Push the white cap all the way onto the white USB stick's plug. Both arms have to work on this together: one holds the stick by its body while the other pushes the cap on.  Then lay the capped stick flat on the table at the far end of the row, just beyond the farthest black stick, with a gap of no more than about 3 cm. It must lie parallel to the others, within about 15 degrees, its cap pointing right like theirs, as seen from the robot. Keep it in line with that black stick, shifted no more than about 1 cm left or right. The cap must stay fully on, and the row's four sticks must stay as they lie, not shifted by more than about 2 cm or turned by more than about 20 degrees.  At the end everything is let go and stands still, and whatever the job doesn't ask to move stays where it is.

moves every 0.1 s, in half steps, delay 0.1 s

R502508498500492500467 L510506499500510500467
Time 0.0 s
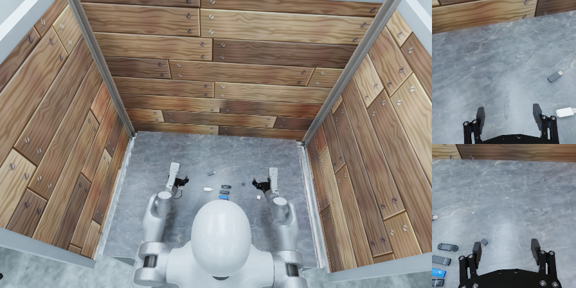C556 R565790387489559580599504510071e586780260 L454792391513561579598502483071e423780269

R501516494500484498467 L520510500500518500467
R513540487497466494478 L538530498498538502477
R512556483497448494494 L558542498498558502494
R526568479497444490500e633404502 L552552499497564506500e391426556
R524568479495444490500e605412523 L550554501496564504500e419432571
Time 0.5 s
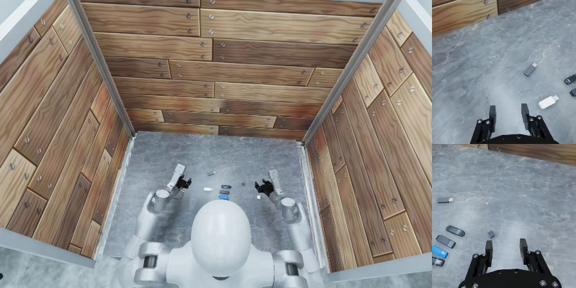C556 R563797385465558574592504540039e603770259 L465798390539561570587501451038e410773274

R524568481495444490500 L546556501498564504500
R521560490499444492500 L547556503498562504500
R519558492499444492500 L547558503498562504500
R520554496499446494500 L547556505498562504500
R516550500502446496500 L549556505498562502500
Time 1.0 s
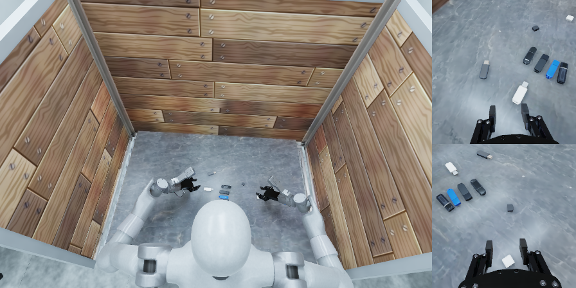C556 R566814379435562545558501581039e617757271 L479813389569563535544501410038e402762294

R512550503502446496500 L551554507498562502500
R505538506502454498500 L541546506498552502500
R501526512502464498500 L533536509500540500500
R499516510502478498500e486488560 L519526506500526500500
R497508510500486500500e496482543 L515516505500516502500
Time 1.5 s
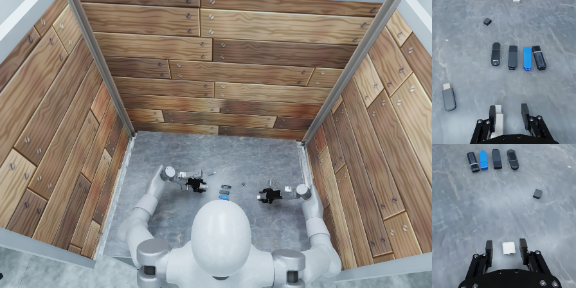C556 R568826377425564515520500598039e613758290 L489826389577564499499500400038e416761316

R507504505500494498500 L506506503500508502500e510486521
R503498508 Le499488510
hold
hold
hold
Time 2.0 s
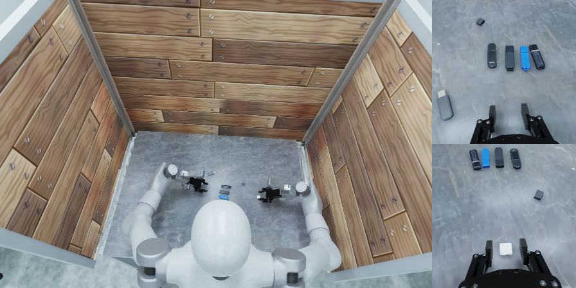C556 R568827378424564512516500599039e613756293 L491827389576564494493500400038e420759321

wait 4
R500500500500508500500 L488496505
R500500500500516500500 L479492510500498500500
R501504494500536500500 L453488527500494500500
R501504492498552500500 L432486539500492500500
R502512478496556498500e537480408 L434494539500492500500
R500512480498556498500e528480417 L449504531e509474527
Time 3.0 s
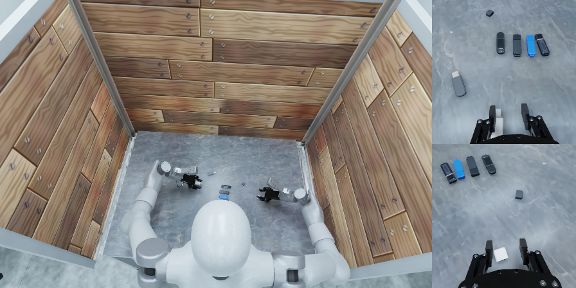C556 R568826380432563536546499589039e617756281 L480826394576565497496500400038e419756323

R500512478496554498500 L472508519e510480523
R498510480496556500500 L481512510500498502500
R494510481498556502500 L498508502
R490510481498556502500 L504504500
R488510483496558502500 L506502497
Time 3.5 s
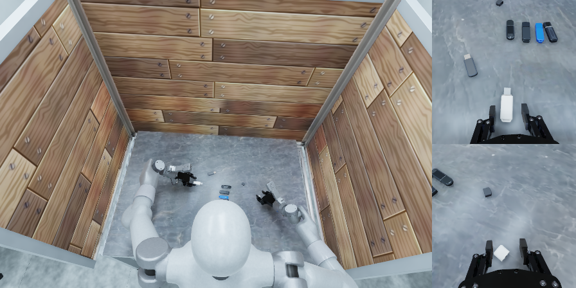C556 R569827379461564566585498552039e618756264 L473827398577564499499500400038e421753327

R487508487498556504500 L504500498
R485506490500556504500 L504500498
R487506491500558504500 L504502498e495488507
R485502493501550506500 Le495488507
R485502495501538506500 L492504499
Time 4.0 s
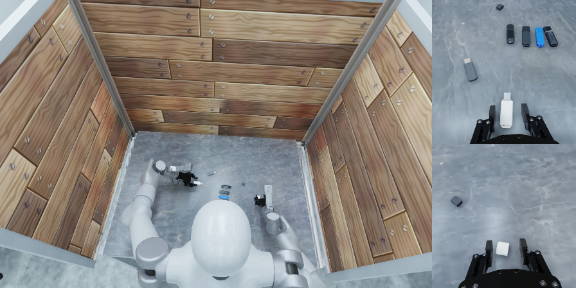C556 R569828377500564577600498502039e602770254 L475827398577563499499500400038e421753327

R490502499500524504500
R492502499500516502500e455522497
R498502500500508500500e474512497
hold
hold
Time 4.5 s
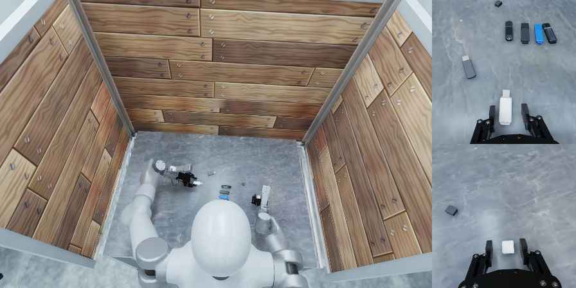C556 R568828377512564576599500485039e590777253 L474827398577564499499500400038e421752328

hold
hold
hold
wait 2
R500504504 L502504502
R501506508 L504510504
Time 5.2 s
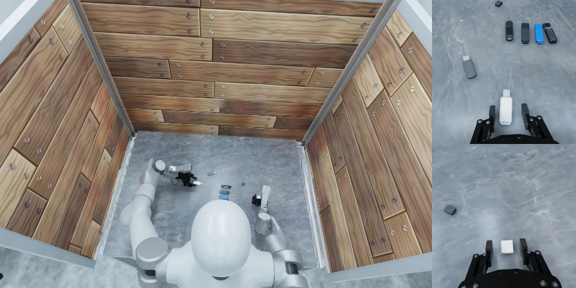C556 R568829377512564576599500485039e590777253 L474827398577564499499500400038e421752328

R501506510 L510512503
R501504512 L510512501500504500500
R499508508 L506512499
R499510506 L506514499
R498506504 L504510498
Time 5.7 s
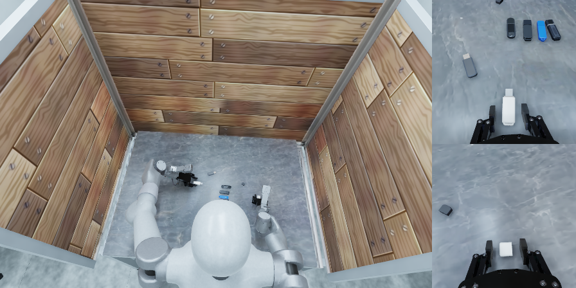C556 R569831378512564576599500485039e590777254 L475830399577564499498501400038e426752331

R498506504 L504510498
R498508504 L502512500
R498506502 L506510499
R498506502 L506510499
R498512500 L504514498e531496511
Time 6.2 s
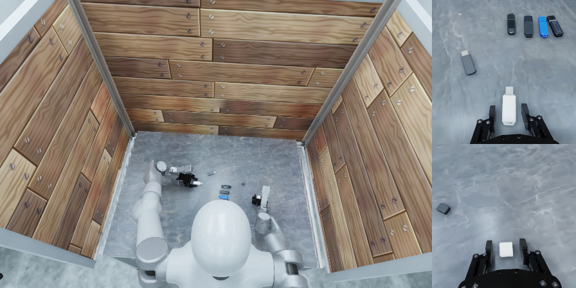C556 R569833379512564576599500485038e589777254 L475833399577564499498501400038e432752333

R500500500 L500500500
R500500500500500500500 L500500500500500500500
R500500500
hold
hold
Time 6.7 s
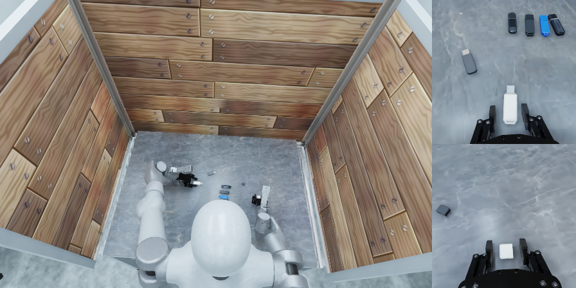C556 R569833379512563576599500484038e589778255 L475833400577564499498501400038e436751334

hold
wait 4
R500500500500500500462 L500502498500500500462
R500500500500500500462 L500502500500500500462
R500500500500500500475 L500500500500500500475
R500500500500500500485 L500500500500500500481
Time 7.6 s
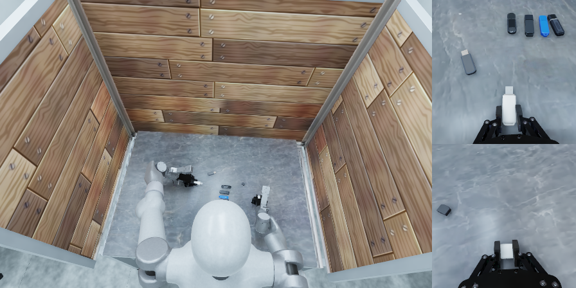C556 R568833379512563577599500485017e590777255 L475833399577564499498501400020e433751333

R500500500500500500485 L500500500500500500481
R500500500500500500485 L500500500500500500481
R500492500500488500490 L505482493
R498486500500474500490 L509466489
R502486502500452498490 L528458441e357504422
R504490502502434498490 L556460404500500500490
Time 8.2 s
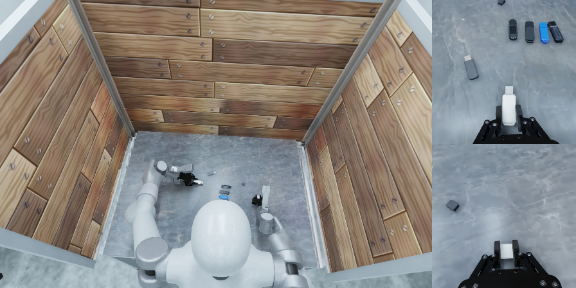C556 R566832379500564577600502499016e596774255 L477829399577564501500501400020e423752328

R514494503502430496490 L561478391e403502422
R515496505501430494490 L554494400e439502440
R513494507501428494490 L536504436
R515494510504430496490 L520506464
R516492514504430498490 L508504485
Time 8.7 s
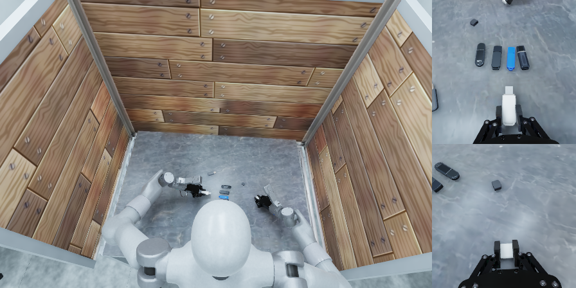C556 R565832377452563560579502561016e616759266 L488825380577564500499501400019e405753314

R510490515502430498490 L501502492
R508486519504432498490
R502484522506432499490
R498490522504448502490
R495492527504466502490
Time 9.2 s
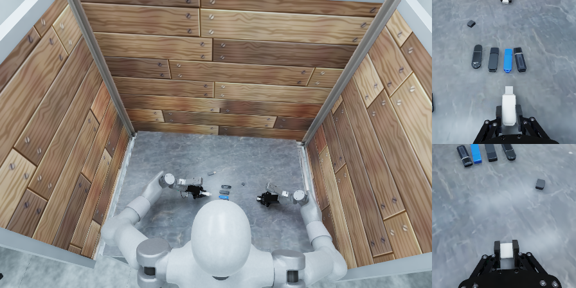C556 R567833375426564520527501596016e615757288 L489825379577563500499501400019e405753314

R494500519502484502490
R493502515
R494502505e503492508
R494500503e506490503
hold
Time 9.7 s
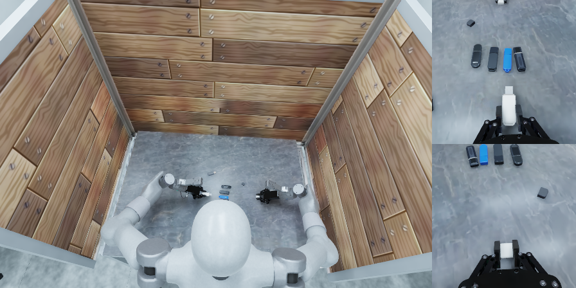C556 R566833378423563512516500599016e610757297 L489826378577564500499501400019e404753314

hold
R502500500502500498518
R502500500502500498518
R500500498500500500515
hold
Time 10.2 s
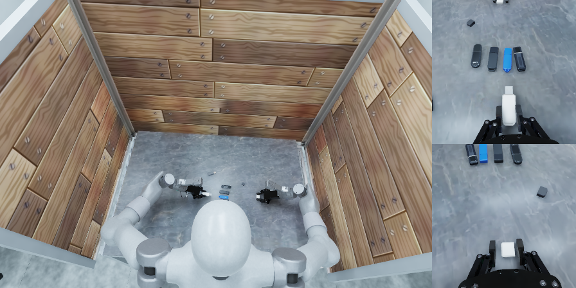C556 R566833378424563513516499599031e611757297 L489826378577564500499501400019e404753314

hold
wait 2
R498488500500512500505
R498476500500524500505
R505482493500546498500
R505494491498564498500
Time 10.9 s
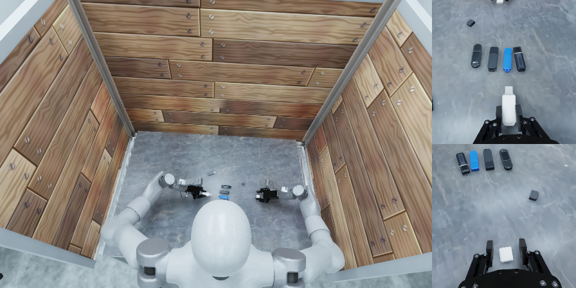C556 R565829380426563525531499595037e614756290 L489826378577564500499501400019e404753314

R504506477496568498500
R501510476496566500500
R498510476496566500500
R496508478496568500500
R490506481498568502500
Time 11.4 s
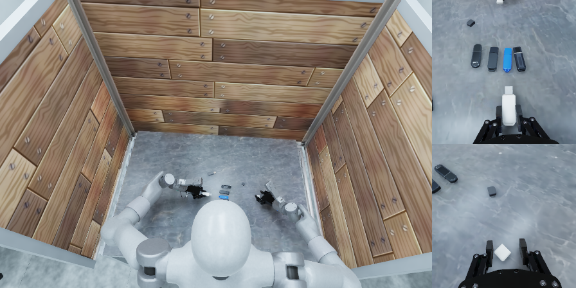C556 R568829380462564567586498551037e618756268 L489826378577564500499501400019e404753314

R486506483498568504500
R487504487498568504500
R485500490498568504500
R483500494498552504500
R482502498501534506500
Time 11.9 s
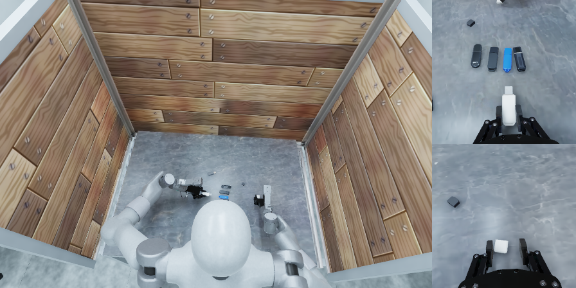C556 R569830378503564576600498498037e605769258 L489826378577564500499501400019e404753314

R490502501502516504500
R492502503
R500500500
hold
hold
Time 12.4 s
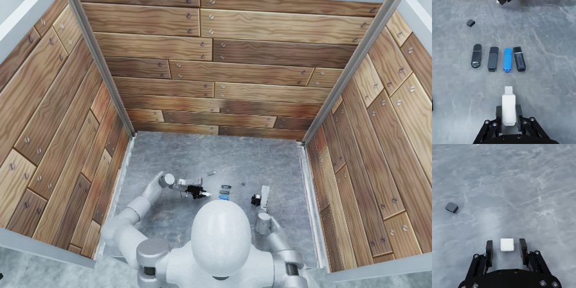C556 R567830378510564576599500487037e597774257 L489826378577564500499501400019e404753314

hold
R501500506500502500500
R501502510
R501504512
R501506510500502500500
R501510506
R500512504
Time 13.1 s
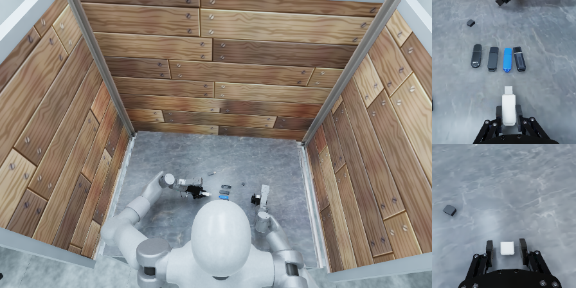C556 R567831379511564576599500486037e596775258 L489826378577564500499501400019e404753314

R500510502
R500510502
R500512502
R500512500
R500512498
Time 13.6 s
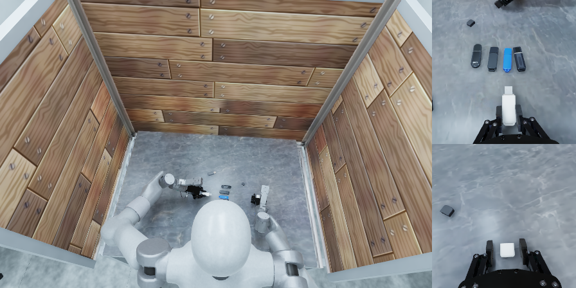C556 R567833380511563577599500485037e596775259 L489826378577564500499501400019e404753314

R500500500500500500500
hold
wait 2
R500502500500500500463
R500502500500500500463
R500502500500500500475
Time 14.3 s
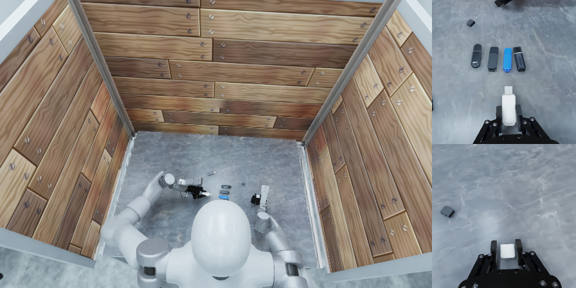C556 R567833380511563577599500485022e596775259 L489826378577564500499501400019e404753314

R500502500500500500484
R500500500500500500484
R500500500500500500484
R496492500
R492482499
R462470500500496500490
R436466503500494500490
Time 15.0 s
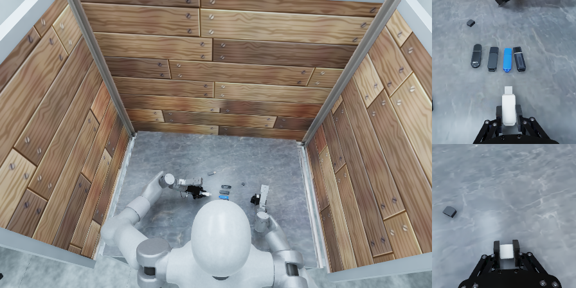C556 R566831380511563576599500486018e596775259 L489826378577564500499501400019e404753314

R416470507502466502490
R412474507502442504490
R430482503502434498490
R430482505504432496490
R432486507504434496490
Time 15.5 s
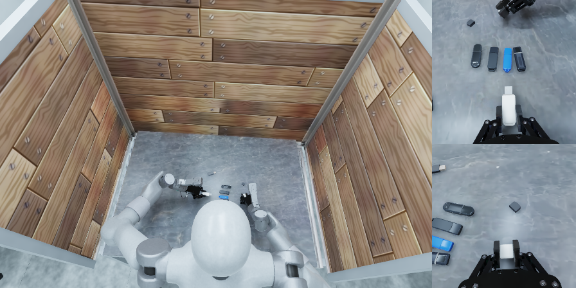C556 R541826379472563572594502534018e604770267 L489826378577564500499501400019e404753314

R435490509502436496490
R433490511502434498490
R431488513504434498490
R431488515506436497490
R427488516504434500490
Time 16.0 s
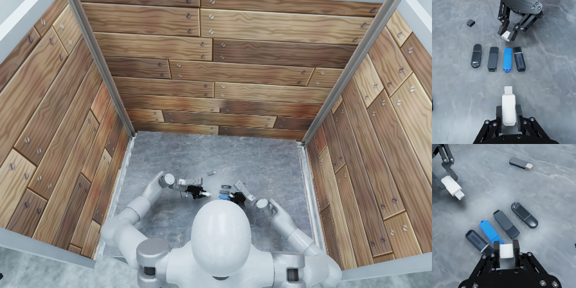C556 R523827377439564547562502579018e609764284 L489826378577564500499501400019e404753314

R421488516504434502490
R421486518504436500490
R431488517504446500490
R442488518504458502490
R461492514502472500490
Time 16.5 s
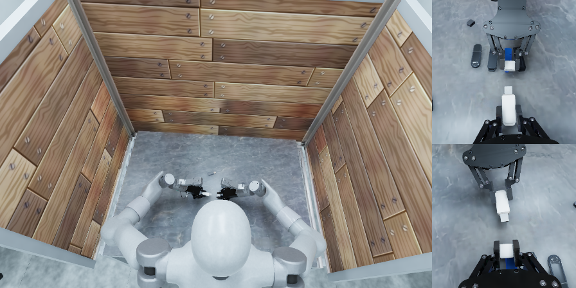C556 R505827377423563507511502599018e599761306 L489826378577564500499501400019e404753314

R473492511502482500490
R487494507502492500490
R494496505
R498498504
R500498504
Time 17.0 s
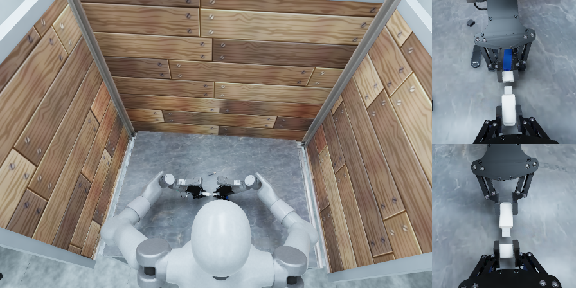C556 R501826378423563499500501600018e593760313 L489826378577564500499501400019e404753314

R498496502
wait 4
R496498500502504500490
R490498499500508500490
R496502496
R502502496
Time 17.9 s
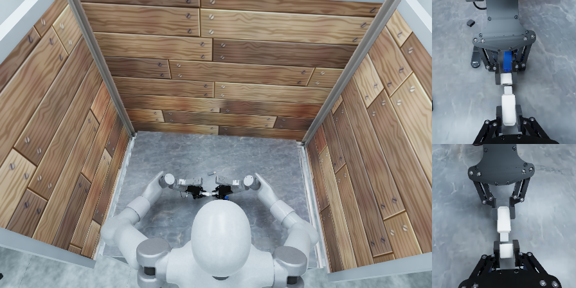C556 R499825378423563502502501600018e593760313 L489826378577564500499501400019e404753314

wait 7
R498500500
R494500501
R492500501
R488500501
R488500501
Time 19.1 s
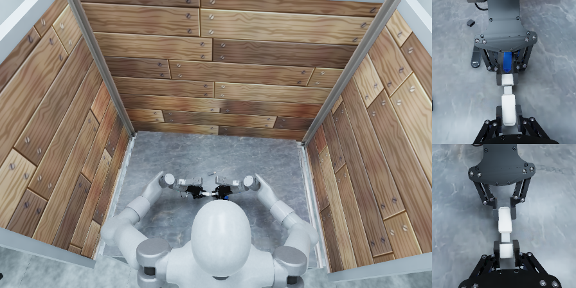C556 R499825378423563502503501600018e593761312 L489826378577564500499501400019e404753314

R488500501
R490500501
R488500501
R486500501
R482498502
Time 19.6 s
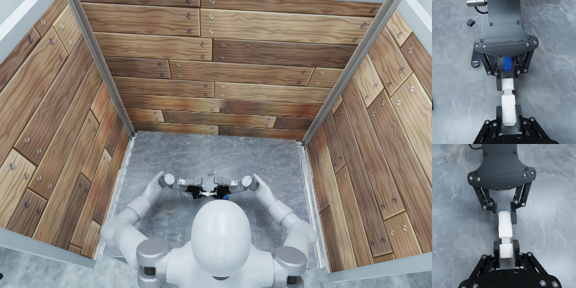C556 R497825378423563502503501600018e592761313 L489826378577564500499501400019e404753314

R486498501
R484498502
R482498502
R482498500
R490498501
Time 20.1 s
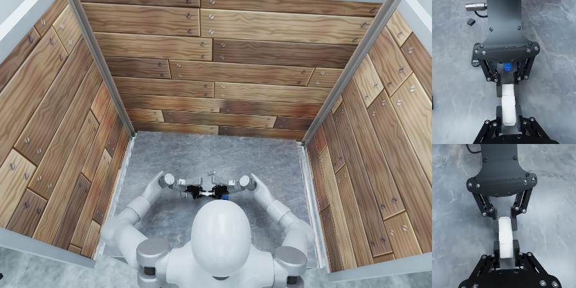C556 R494826379423564502504501600018e590762314 L488826378577564500500501400019e404753314

R492496501
R492496499
R492496499
R492496499
R494496499
R494496499
R492496499
R492496499502498502514
R494496499502498502511
R494496499502500502508
L496502502
